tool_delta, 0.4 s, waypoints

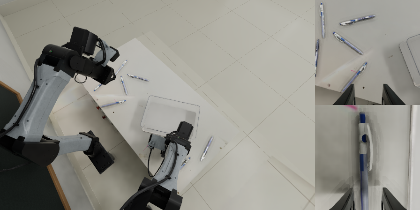R 42 785 158, -20 96 21, 26 -16 95, 30. L -192 534 395, 27 87 41, 84 0 -55, 30. Camera 809, 0 90 44, 100 0 0

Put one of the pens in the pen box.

R502498509504501501501 L500500500500500500501
